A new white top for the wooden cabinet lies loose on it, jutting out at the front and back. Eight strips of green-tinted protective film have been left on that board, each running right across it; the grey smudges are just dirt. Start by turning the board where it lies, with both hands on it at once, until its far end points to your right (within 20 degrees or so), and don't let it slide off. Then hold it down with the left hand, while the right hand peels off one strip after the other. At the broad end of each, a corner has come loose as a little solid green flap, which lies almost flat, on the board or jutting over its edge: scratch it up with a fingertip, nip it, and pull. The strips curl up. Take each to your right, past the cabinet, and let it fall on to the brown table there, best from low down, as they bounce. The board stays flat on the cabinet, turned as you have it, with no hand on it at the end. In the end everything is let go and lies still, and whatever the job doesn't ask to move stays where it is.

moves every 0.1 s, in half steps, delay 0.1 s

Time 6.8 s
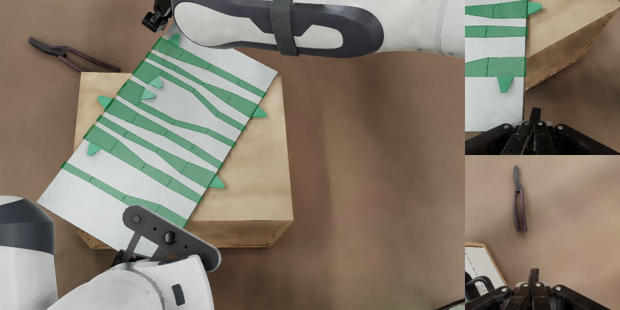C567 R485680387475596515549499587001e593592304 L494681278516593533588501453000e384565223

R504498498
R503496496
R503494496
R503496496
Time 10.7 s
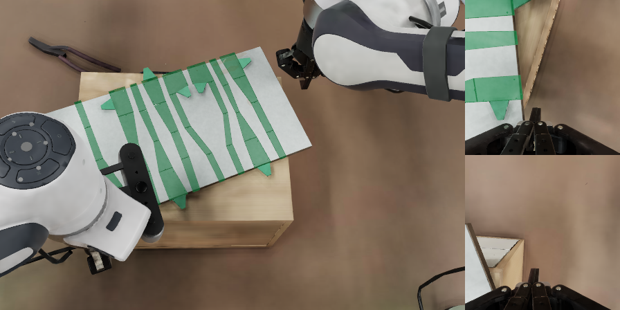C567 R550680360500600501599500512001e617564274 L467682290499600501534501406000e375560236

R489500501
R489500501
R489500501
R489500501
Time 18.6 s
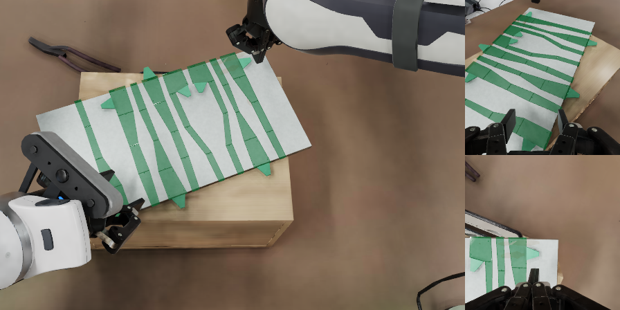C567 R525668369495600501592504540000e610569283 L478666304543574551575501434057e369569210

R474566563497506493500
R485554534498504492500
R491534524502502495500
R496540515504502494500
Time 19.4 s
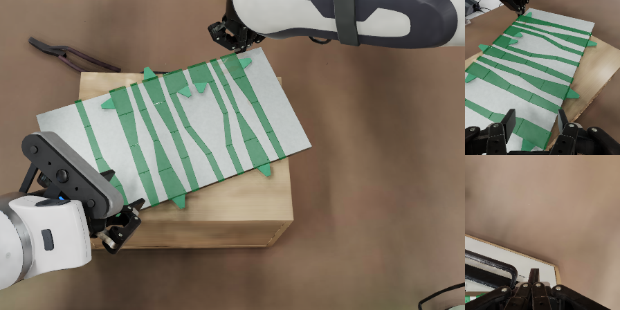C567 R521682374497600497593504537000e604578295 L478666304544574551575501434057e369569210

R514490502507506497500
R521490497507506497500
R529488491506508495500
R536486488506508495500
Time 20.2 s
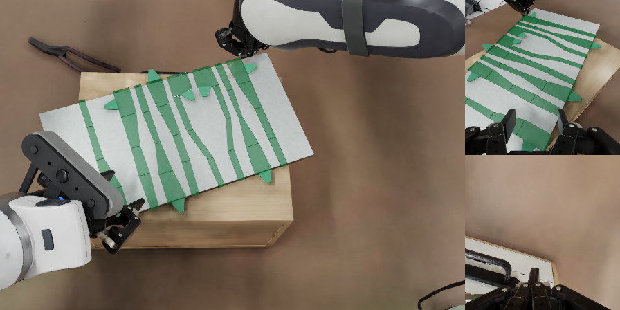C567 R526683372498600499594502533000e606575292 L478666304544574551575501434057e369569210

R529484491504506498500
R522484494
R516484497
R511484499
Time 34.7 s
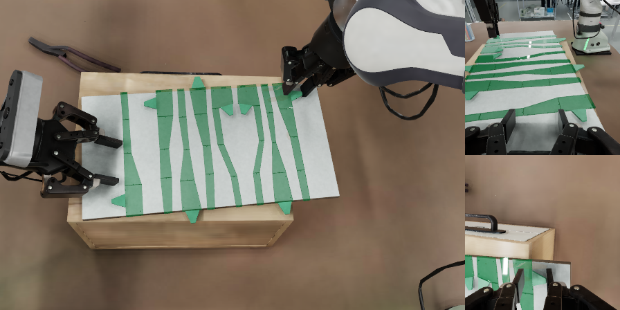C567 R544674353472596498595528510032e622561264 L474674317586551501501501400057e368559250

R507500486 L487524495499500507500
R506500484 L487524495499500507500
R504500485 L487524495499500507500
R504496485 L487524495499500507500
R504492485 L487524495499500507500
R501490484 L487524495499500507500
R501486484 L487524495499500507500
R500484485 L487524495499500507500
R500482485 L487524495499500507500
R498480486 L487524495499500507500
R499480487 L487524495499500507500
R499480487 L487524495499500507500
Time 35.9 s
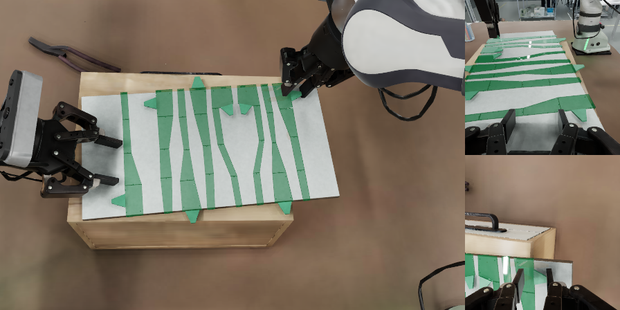C567 R543674352472596498595528510032e623561263 L474674317586551501501501400057e368559250

R499480487 L487524495499500507500
R499480487 L487524495499500507500
R499480487 L487524495499500507500
R499480487 L487524495499500507500
R499480489 L487524495499500507500
R499482489 L487524495499500507500
R501484493 L487524495499500507500
R502490499 L487524495499500507500
R506496504 L487524495499500507500
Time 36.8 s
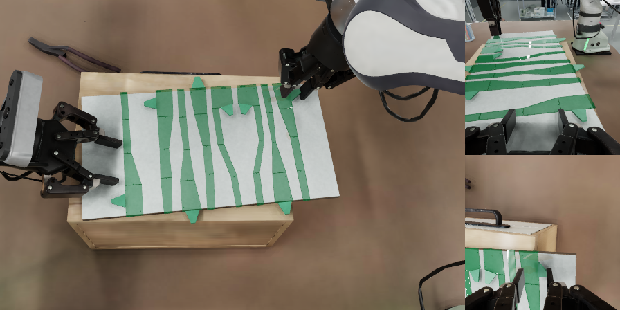C567 R542671350473596497596528510032e623561262 L474674317586551501501501400057e368559250

R508502507 L487524495499500507500
R506504508 L487524495499500507500
R506504508 L487524495499500507500
R506504508 L487524495499500507500
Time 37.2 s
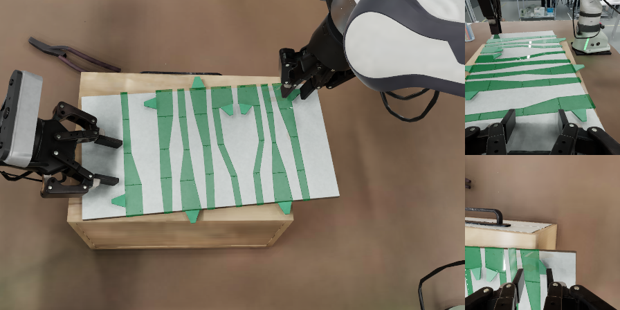C567 R542671350473596497596527510032e623561261 L474674317586551501501501400057e368559250

R505504506 L487524495499500507500
R503504505 L487524495499500507500
R499504503 L487524495499500507500
R498504501 L487524495499500507500
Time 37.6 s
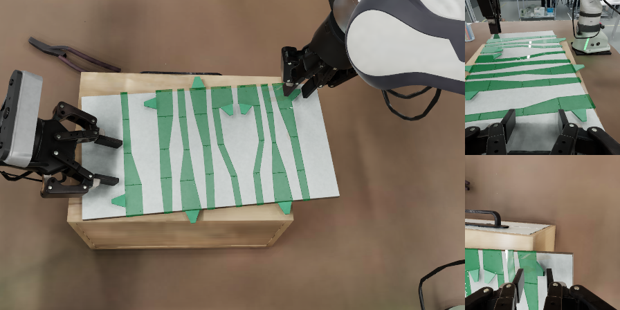C567 R543671351473596498596527509032e623561261 L474674317586551501501501400057e368559250

L487524495499500507500
L487524495499500507500
L487524495499500507500
L487524495499500507500
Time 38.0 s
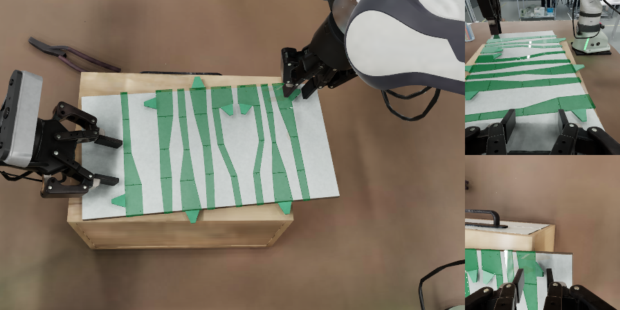C567 R543671351473596497596527510032e623561262 L474674317586551501501501400057e368559250

R497498504 L487524495499500507500
R497498504 L487524495499500507500
L487524495499500507500
L487524495499500507500
L487524495499500507500
L487524495499500507500
L487524495499500507500
R501508502 L487524495499500507500
R500514504 L487524495499500507500
R500514504 L487524495499500507500
R498510505 L487524495499500507500
R498506505 L487524495499500507500
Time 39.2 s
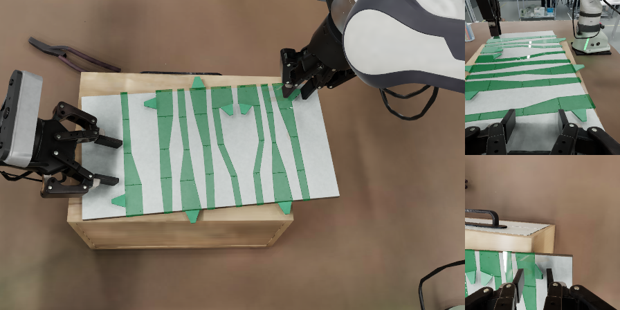C567 R543673351474596496596527510032e623561263 L474674317586551501501501400057e368559250

R498502505 L487524495499500507500
R498500505 L487524495499500507500
R498500505 L487524495499500507500
R497500504503502501468 L487524495499500507500
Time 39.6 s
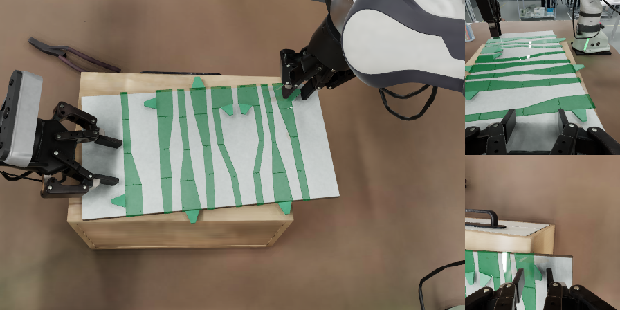C567 R543673351473596496596527510032e622561263 L474674317586551501501501400057e368559250

R497502504503500501468 L487524495499500507500
R498502501502500499471 L487524495499500507500
R499504498502500499481 L487524495499500507500
R499502498500500500490 L487524495499500507500
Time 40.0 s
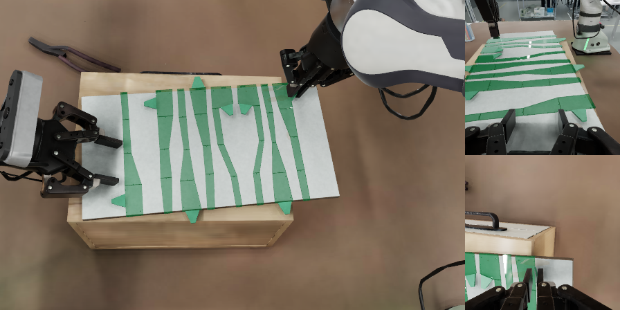C567 R543673352473596497596527510002e622561263 L474674317586551501501501400057e368559250

R498502496 L487524495499500507500
R500502496 L487524495499500507500
R500502496 L487524495499500507500
R500502496 L487524495499500507500
R500502496 L487524495499500507500
R500502496 L487524495499500507500
R500502496 L487524495499500507500
R500492496 L487524495499500507500
R500484496499500498499 L487524495499500507500
R500466496 L487524495499500507500
R501450497501500497499 L487524495499500507500
R510422498500502496499 L487524495499500507500
R519396498501502493499 L487524495499500507500
R567390506500502491498 L487526495499500507500
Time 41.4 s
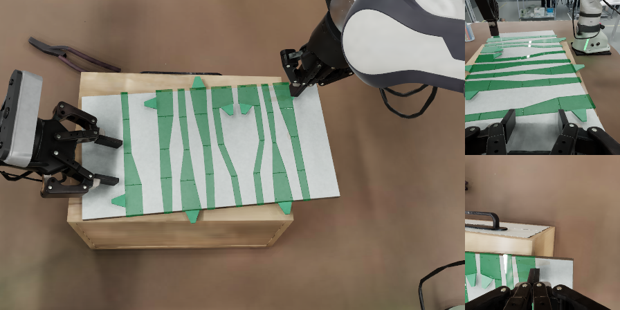C567 R543669352474597498596526511002e624561261 L474674317586551501501501400057e368559250

R615402515501502488498 L487524495501500506500
R664444521500502487498 L487524495501500506500
R688482525499502487498 L487524495501500506500
R692526519499500487498 L487524495501500506500
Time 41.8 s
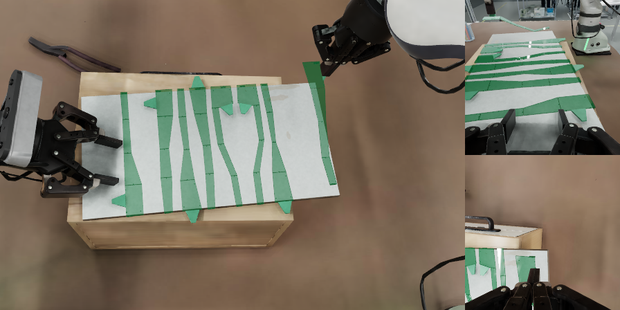C567 R560659356479598500597521510002e628560255 L474674317586551501501501400057e368559250

R688554514498498486498 L487524495501500506500
R674578509498498486498 L487524495501500506500
R661590513500498487498 L487524495501500506500
R652602518503498488498 L487524495501500506500
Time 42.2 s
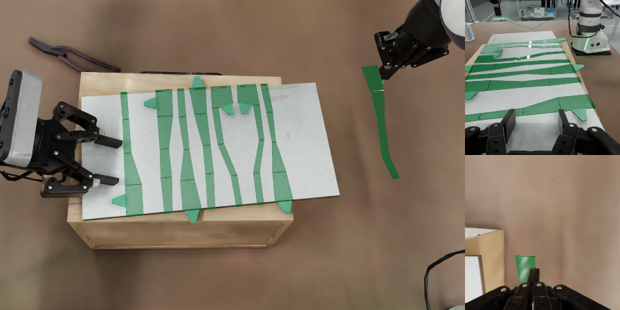C567 R587670359486599499599515509002e630560255 L474674317586551501501501400057e368559250

R644612521503498488498 L487524495501500506500
R643618524501498488498 L487524495501500506500
R642622526501498488498 L487524495501500506500
R641622529501498488499 L487524495501500506500
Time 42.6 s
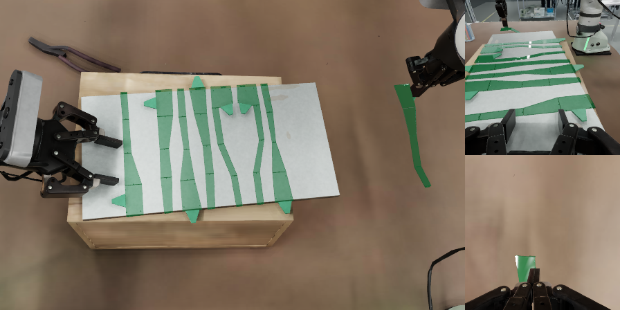C567 R608688361491600500599509509002e631560262 L474674317586551501501501400057e368559250

R642622531501498488498 L487524495501500506500
R628610529499498489498 L487524495501500506500
R614598526500498491498 L487524495501500506500
R584570525501498493499 L487524495501500506500
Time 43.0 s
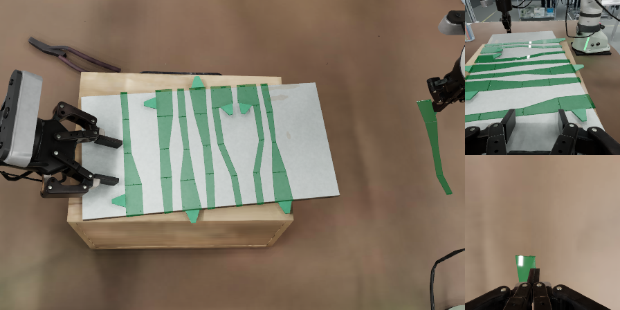C567 R627706364496600501600504509002e631563274 L474674317586551501501501400057e368559250

R563548521499498494498 L487524495501500506500
R538522520 L487524495501500506500
R525504519 L487524495501500506500
R517494518 L487524495501500506500
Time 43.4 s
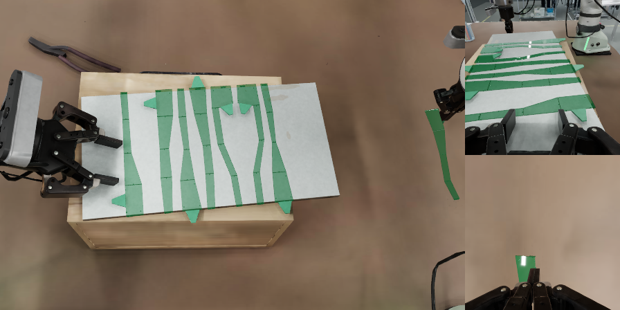C567 R632713365498600500600502509002e632565281 L474674317586551501501501400057e368559250

R517492517 L487524495501500506500
R516492515 L487524495501500506500
R514494511 L487524495501500506500
R511496506 L487524495501500506500
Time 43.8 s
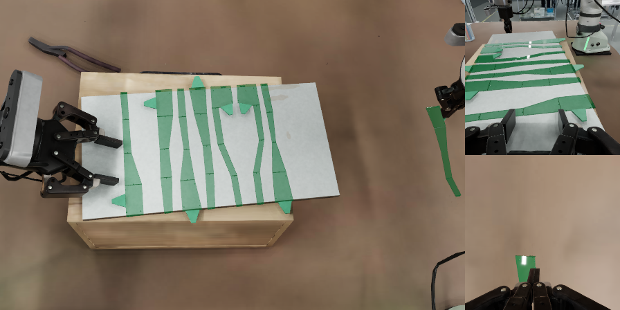C567 R634712367499600501600501510002e632565281 L474674317586551501501501400057e368559250

R507500501 L487524495501500506500
L487524495501500506500
R498502496 L487524495501500506500
R497500495 L487524495501500506500
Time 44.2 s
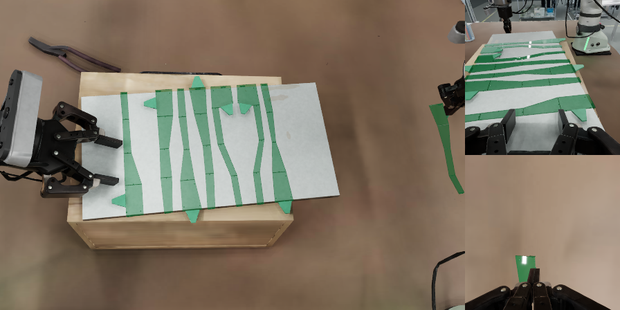C567 R635712367499600501600501510002e632565282 L474674317586551501501501400057e368559250

R496498497 L487524495501500506500
R496498497 L487524495501500506500
R497498499 L487524495501500506500
L487524495501500506500
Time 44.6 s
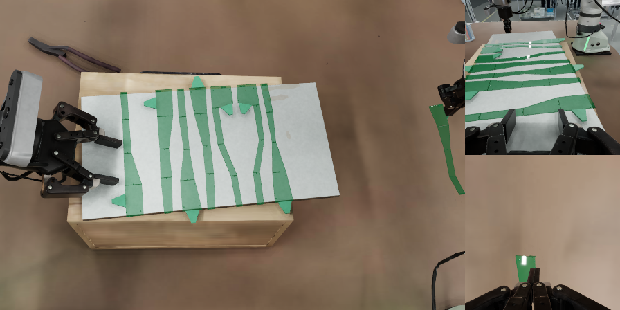C567 R635712367499600500600501510002e632565282 L474674317586551501501501400057e368559250

L487524495501500506500
L487524495501500506500
L487524495501500506500
R497496499500500500529 L487524495501500506500
R497496499500500500529 L487524495501500506500
R488486493502494499527 L487524495501500506500
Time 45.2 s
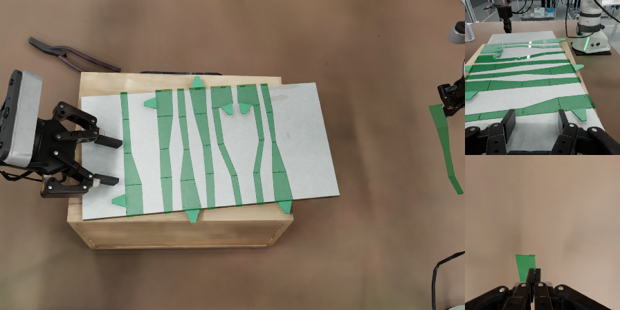C567 R635712367499600500600501510014e632565281 L474674317586551501501501400057e368559250

R481478487504490498518 L487524495501500506500
R453454467507476497509 L487524495501500506500
R431430446509466496500 L487524495501500506500
R403402419513452494500 L487524495501500506500
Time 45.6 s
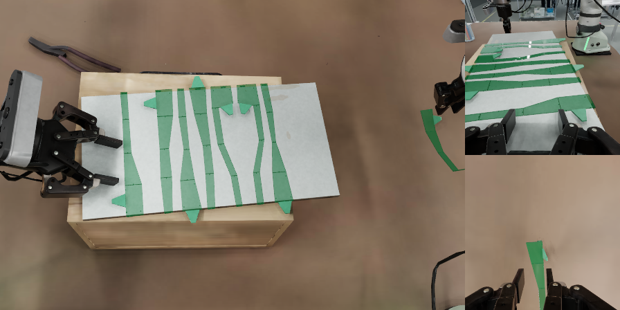C567 R630709366501600502598499519032e632563276 L474674317586551501501501400057e368559250

R386380403515442493500 L487524495501500506500
R379368391515436491500 L487524495501500506500
R380362384517434490500 L487524495501500506500
R383364382520432491500 L487524495501500506500
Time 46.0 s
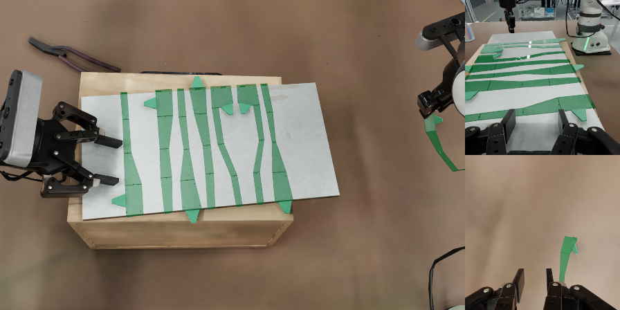C567 R611691355504600507587493548032e632561254 L474674317586551501501501400057e368559250

R387368385520432491500 L487524495501500506500
R387378385520432491500 L487524495501500506500
R383388387520432491500 L487524495501500506500
R375410384518432492500 L487524495501500506500
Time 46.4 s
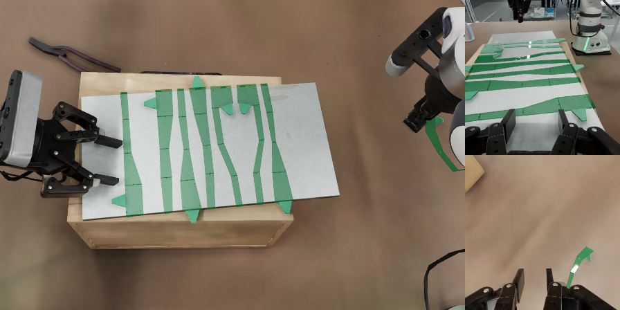C567 R592672340506598518565483574032e639563230 L474674317586551501501501400057e368559250

R367428381516432492500 L487524495501500506500
R357456379514432491500 L487524495501500506500
R350476378512432492500 L487524495501500506500
R347494379512432492500 L487524495501500506500
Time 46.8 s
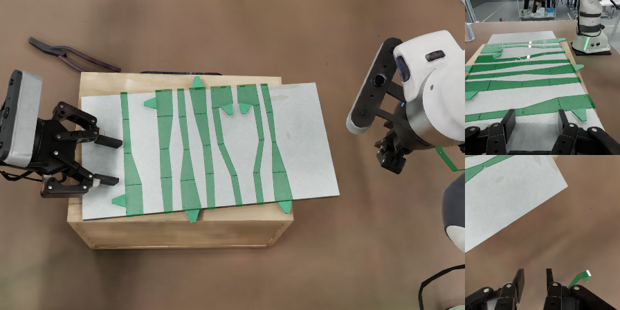C567 R570661323503596529534472590032e647568220 L474674317586551501501501400057e368559250

R343502381511432490500 L487524495501500506500
R349506394510436493500 L487524495501500506500
R352510406506442495500 L487524495501500506500
R381530434504456498500 L487524495501500506500
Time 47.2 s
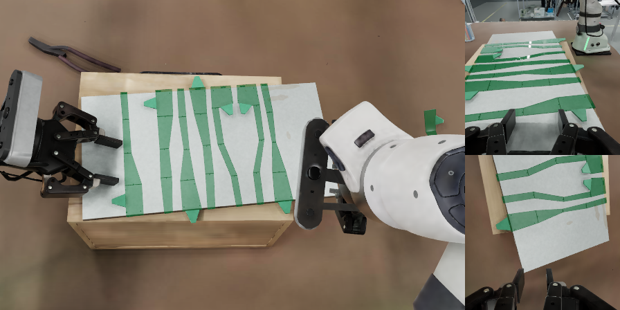C567 R550660305499593537501463593032e649568221 L474674317586551501501501400057e368559250

R410548458500470500500 L487524495501500506500
R441566483498484501500 L487524495501500506500
R463576495498492501500 L487524495501500506500
R474568501 L487524495501500506500
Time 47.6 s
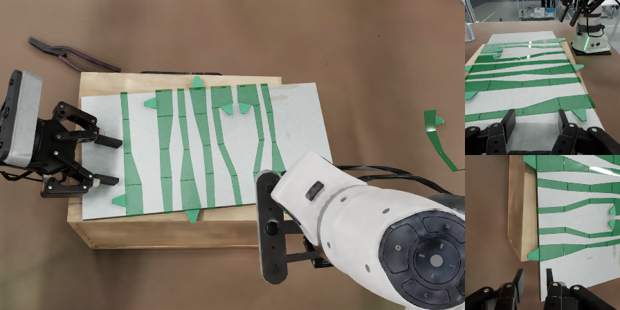C567 R541666299496593537489463592032e645566225 L474674317586551501501501400057e368559250

R483558506 L487524495501500506500
R487542506 L487524495501500506500
R490530507 L487524495501500506500
R489522505501500506500 L487524495501500506500
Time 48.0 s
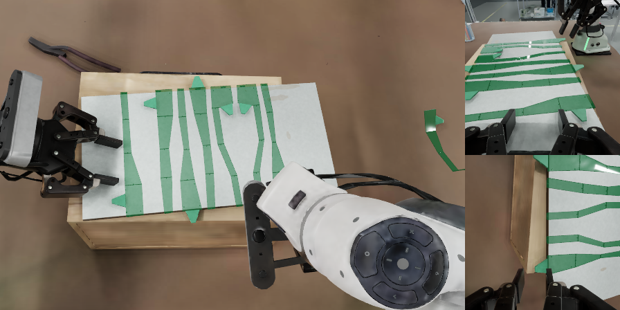C567 R540673299497593536488464593032e641564228 L474674317586551501501501400057e368559250

R491516504501500506500 L487524495501500506500
R492514506501500506500 L487524495501500506500
R492512506501502506500 L487524495501500506500
R492512506501502506500 L487524495501500506500
R492512506501502506500 L487524495501500506500
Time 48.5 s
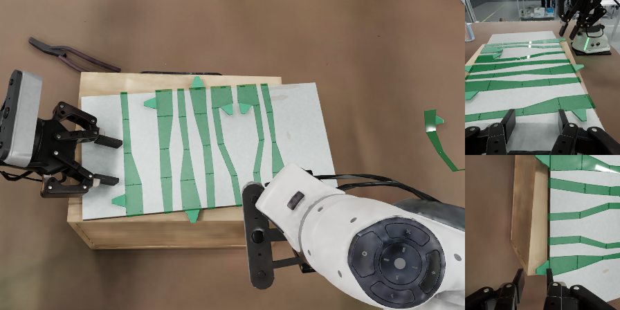C567 R539673299496593536488464593032e640564228 L474674317586551501501501400057e368559250

R494512505 L487524495501500506500
R496508502 L487524495501500506500
R498504501 L487524495501500506500
L487524495501500506500
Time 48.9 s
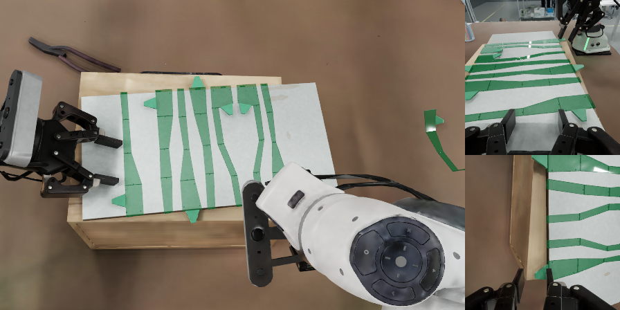C567 R539675299495593536489464593032e639564229 L474674317586551501501501400057e368559250

L487524495501500506500
L487524495501500506500
L487524495501500506500
R500496504 L487524495501500506500
R499494507 L487524495501500506500
R499494512 L487524495501500506500
R497494517 L487524495501500506500
R495496518 L487524495501500506500
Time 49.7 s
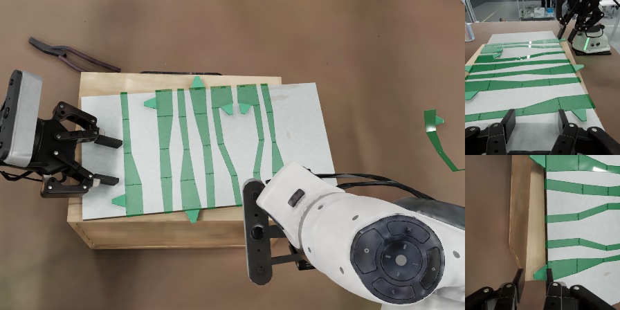C567 R539675300494593536490464593032e639564229 L474674317586551501501501400057e368559250

R495496518 L487524495501500506500
R494498516 L487524495501500506500
R493498514 L487524495501500506500
R492496511 L487524495501500506500
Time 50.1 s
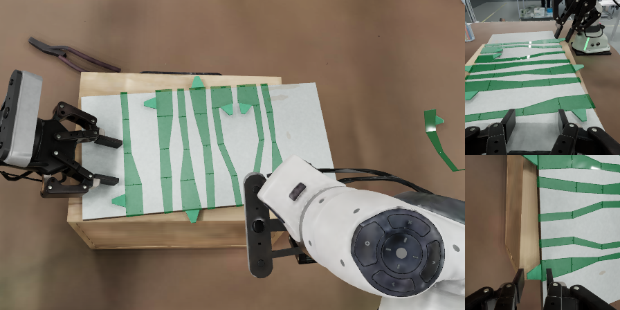C567 R539675302494593537491463592032e638563229 L474674317586551501501501400057e368559250

R493496508 L487524495501500506500
R493492508 L487524495501500506500
R493488508 L487524495501500506500
R493484508 L487524495501500506500
R493482510 L487524495501500506500
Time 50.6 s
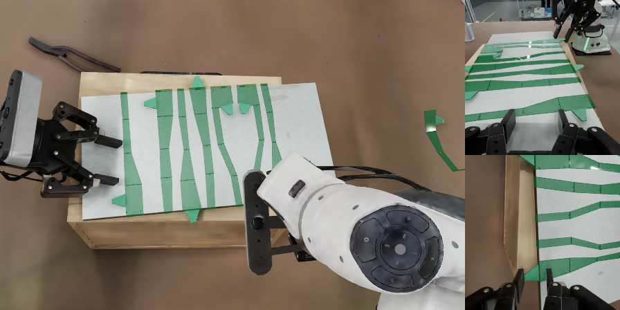C567 R538674303494593537491463592032e638563229 L474674317586551501501501400057e368559250

R496482511 L487524495501500506500
R498482510 L487524495501500506500
R499484512 L487524495501500506500
R499484512 L487524495501500506500
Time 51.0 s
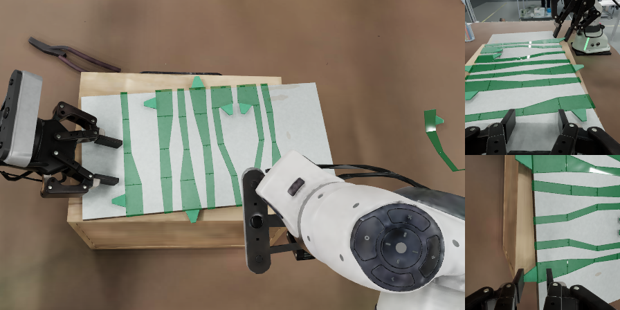C567 R538673303494593537491463592032e638563229 L474674317586551501501501400057e368559250

R501486511 L487524495501500506500
R502488510 L487524495501500506500
R502490508498496496500 L487524495501500506500
R502490508498496496500 L487524495501500506500
